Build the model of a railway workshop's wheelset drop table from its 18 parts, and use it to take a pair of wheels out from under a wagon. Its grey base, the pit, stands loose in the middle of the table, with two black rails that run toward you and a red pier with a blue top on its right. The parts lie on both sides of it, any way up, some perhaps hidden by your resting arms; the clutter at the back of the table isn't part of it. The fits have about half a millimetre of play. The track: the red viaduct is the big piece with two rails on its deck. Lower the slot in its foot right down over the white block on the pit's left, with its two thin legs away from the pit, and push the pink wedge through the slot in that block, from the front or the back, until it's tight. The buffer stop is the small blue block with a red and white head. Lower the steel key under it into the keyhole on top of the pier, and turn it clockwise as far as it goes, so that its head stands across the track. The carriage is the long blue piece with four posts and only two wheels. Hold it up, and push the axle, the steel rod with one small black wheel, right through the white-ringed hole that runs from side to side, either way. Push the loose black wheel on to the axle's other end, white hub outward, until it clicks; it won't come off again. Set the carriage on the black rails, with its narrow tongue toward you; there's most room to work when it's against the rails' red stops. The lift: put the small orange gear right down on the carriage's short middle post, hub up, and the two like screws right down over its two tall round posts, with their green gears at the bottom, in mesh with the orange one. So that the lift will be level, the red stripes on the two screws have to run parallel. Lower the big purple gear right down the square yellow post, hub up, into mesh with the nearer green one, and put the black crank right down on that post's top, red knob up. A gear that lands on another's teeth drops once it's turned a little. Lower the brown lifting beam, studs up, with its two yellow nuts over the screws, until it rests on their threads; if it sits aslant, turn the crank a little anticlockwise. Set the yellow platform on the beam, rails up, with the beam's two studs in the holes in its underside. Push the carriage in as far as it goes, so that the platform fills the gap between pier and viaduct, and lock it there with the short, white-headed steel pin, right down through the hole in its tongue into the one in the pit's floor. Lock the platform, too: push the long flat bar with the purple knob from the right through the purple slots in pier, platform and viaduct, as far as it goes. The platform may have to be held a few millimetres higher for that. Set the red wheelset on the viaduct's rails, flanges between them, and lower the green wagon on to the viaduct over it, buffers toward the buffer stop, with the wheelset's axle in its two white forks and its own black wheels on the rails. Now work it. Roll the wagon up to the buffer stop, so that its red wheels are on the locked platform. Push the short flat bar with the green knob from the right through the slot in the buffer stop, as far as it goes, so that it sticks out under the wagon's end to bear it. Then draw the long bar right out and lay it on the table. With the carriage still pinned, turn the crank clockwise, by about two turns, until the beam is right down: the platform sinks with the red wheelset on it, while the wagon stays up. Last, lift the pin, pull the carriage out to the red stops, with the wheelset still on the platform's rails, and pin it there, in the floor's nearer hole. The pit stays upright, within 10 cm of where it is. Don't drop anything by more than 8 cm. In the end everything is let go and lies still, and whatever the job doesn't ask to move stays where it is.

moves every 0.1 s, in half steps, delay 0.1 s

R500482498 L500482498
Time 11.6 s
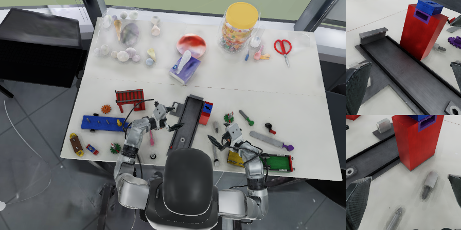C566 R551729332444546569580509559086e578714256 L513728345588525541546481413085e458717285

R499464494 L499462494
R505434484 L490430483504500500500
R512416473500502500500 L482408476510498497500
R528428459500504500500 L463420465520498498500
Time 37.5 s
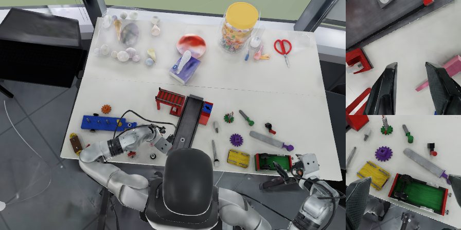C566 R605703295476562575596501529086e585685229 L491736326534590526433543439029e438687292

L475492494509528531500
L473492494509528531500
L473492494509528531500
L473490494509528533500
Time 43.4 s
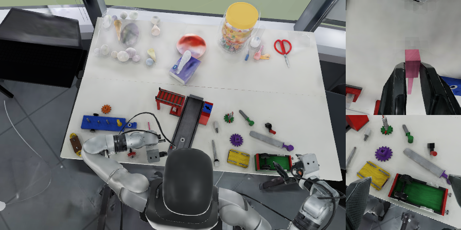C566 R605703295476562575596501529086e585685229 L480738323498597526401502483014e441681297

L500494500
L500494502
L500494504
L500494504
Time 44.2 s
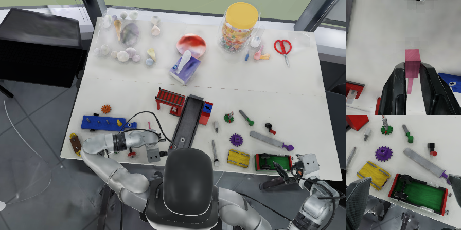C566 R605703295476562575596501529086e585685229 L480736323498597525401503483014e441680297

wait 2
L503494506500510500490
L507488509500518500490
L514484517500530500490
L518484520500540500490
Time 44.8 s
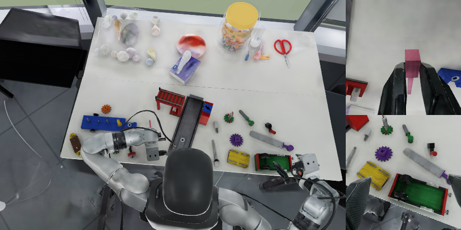C566 R605703295476562575596501529086e585685229 L480735325499597526401502490014e442679298

L518488524498544502490
L520496522498546502490
L520506522498546502490
L516512525498546502490
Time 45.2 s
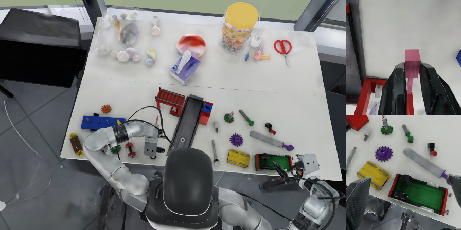C566 R605703295476562575596501529086e585685229 L484732329506597525401502516014e444677300

L515520527500546502490
L513526527500544504490
L511532527500542504490
L509532527502538504490
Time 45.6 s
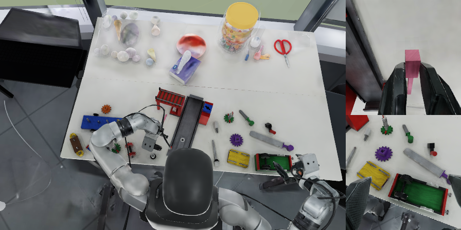C566 R605703295476562575596501529086e585685229 L489736334513597521410503543014e448678304

L504530524502530504490
L502520522502520504490
L502514522502512504490
L504510520502508502490
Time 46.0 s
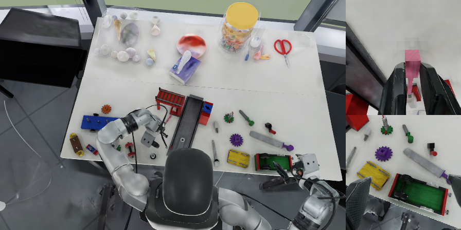C566 R605703295476562575596501529086e585685229 L491740338516597519418502557014e452680306

L504506520502506502490
L504506518
L504506518500506502490
L504504518
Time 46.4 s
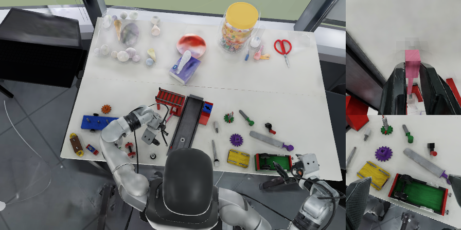C566 R605703295476562575596501529086e585685229 L492742341516597519420502560013e455681308

L499502514
L497502508
L498500504
hold
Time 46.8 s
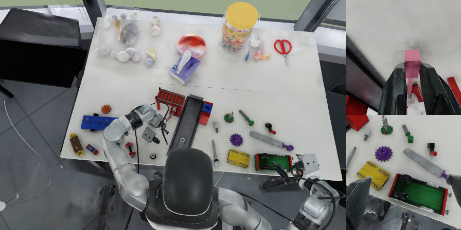C566 R605703295476562575596501529086e585685229 L492742342516597518421502561013e456681308

hold
L502498504504502502490
L502498504
L502498504
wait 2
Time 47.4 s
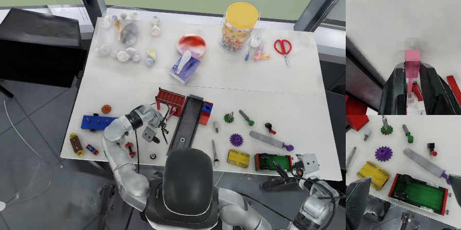C566 R605703295476562575596501529086e585685229 L492742343516597519421501561013e456681309

hold
L502498500500502498490
L502498500
L502500498
hold
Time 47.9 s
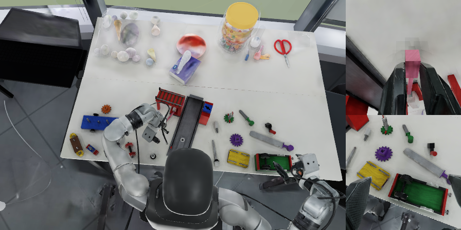C566 R605703295476562575596501529086e585685229 L492742343516597519422501562013e456681309

hold
hold
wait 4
L502500502
L502500504498498498490
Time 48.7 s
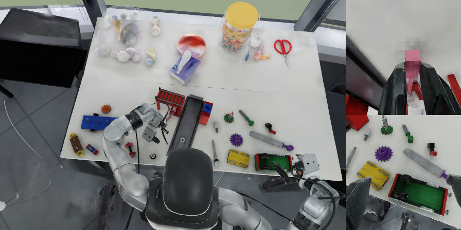C566 R605703295476562575596501529086e585685229 L492742343517597519422501562013e456681309

L501500506
L503500506
L501500506
L499498506
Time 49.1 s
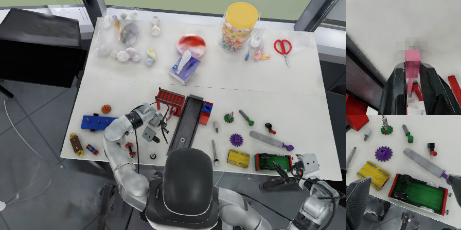C566 R605703295476562575596501529086e585685229 L493742343517597518421502561013e456681309

L497498506
L494496505
L500498502500492502490
L506498499500484502490
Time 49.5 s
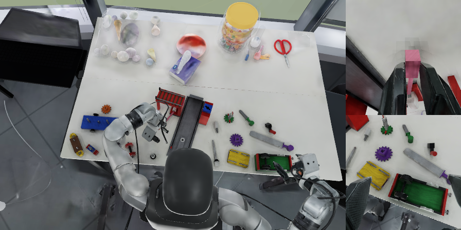C566 R605703295476562575596501529086e585685229 L492742344517597518421502561013e457681309

L516498495500478500490
L520498494500476498490
L516496499500482498490
L518496500500484496490
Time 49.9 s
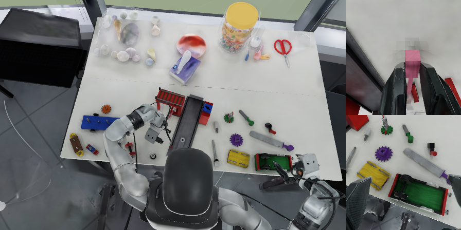C566 R605703295476562575596501529086e585685229 L493742343513597520415501552013e457682309

L520496500500480496490
L518496502500484496490
L500500500500500500490
L500500500500500500490
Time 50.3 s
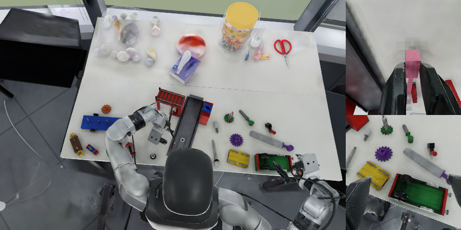C566 R605703295476562575596501529086e585685229 L494742342512597520411501546013e458683309

hold
hold
hold
hold
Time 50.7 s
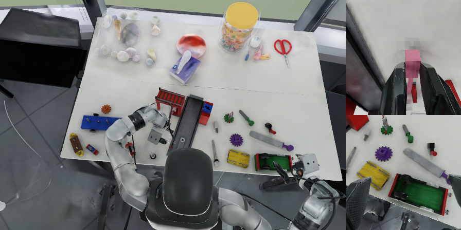C566 R605703295476562575596501529086e585685229 L494742342512597520411501546013e458683309

hold
hold
hold
L500500498
